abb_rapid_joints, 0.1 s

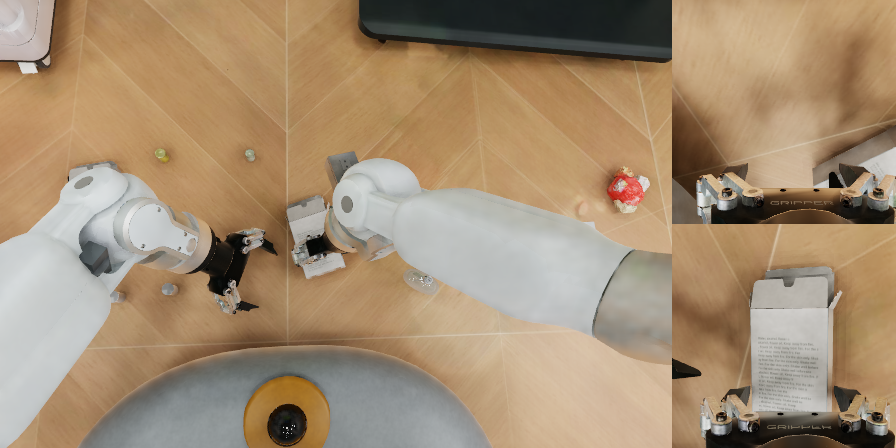R joints -16 77 -76 47 115 -40 21, 410 -67 37, -7 13 -99, 25 -96 -15, 80. L joints 43 -74 11 -52 -147 12 -64, 369 31 68, -17 -47 -87, 94 -35 1, 89. Camera 306 -3 776, 21 -12 -97, -5 -99 11
T_ROB_R: MoveAbsJ [-15.8,76.8,-76.4,47.1,114.7,-39.9,20.6], vmax, fine, tool0;
T_ROB_R: g_MoveTo 79.6;
T_ROB_L: MoveAbsJ [43.0,-74.4,11.2,-51.7,-146.6,11.6,-63.8], vmax, fine, tool0;
T_ROB_L: g_MoveTo 89.3;

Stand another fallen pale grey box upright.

T_ROB_R: MoveAbsJ [-12.4,78.4,-85.5,46.4,110.1,-41.6,10.4], vmax, fine, tool0;
T_ROB_R: g_MoveTo 74.9;
T_ROB_L: g_MoveTo 89.6;
